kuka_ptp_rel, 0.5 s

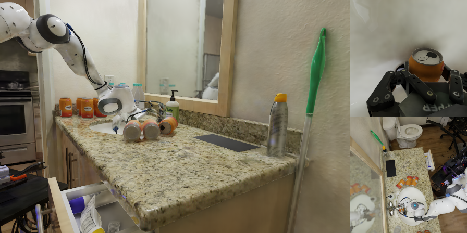R joints -2 59 -12 -91 48 168 4, 717 -210 -118, 37 -6 -93, 79 54 28, 66. Camera -294 -838 211, 92 38 -15, 38 -92 3

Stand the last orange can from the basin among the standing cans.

PTP_REL {A1 -2.39, A2 -10.81, A3 -1.16, A4 -5.74, A5 0.14, A6 -16.17, A7 6.77}
GRIP(25.9)
